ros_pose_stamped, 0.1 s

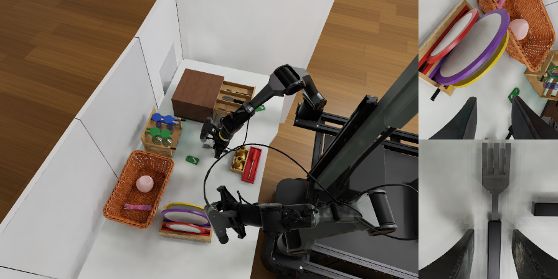R 347 -33 14, 17 0 -99, 2 -100 0, 30. L 261 316 263, 65 -15 -74, 57 -55 61, 30. Camera 206 568 1107, 15 -50 -85, -96 -29 0
right_pose: {position: {x: 0.3467, y: -0.0334, z: 0.0143}, orientation: {x: 0.996, y: 0.009, z: 0.084, w: 0.001}}
right_gripper: {position: 0.0302}
left_pose: {position: {x: 0.2608, y: 0.3160, z: 0.2627}, orientation: {x: 0.834, y: 0.420, z: 0.276, w: 0.227}}
left_gripper: {position: 0.0299}

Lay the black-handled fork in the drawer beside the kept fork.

right_pose: {position: {x: 0.3467, y: -0.0344, z: 0.0140}, orientation: {x: 0.996, y: 0.007, z: 0.084, w: 0.000}}
right_gripper: {position: 0.0306}
left_pose: {position: {x: 0.2607, y: 0.3162, z: 0.2627}, orientation: {x: 0.834, y: 0.420, z: 0.276, w: 0.228}}
left_gripper: {position: 0.0303}
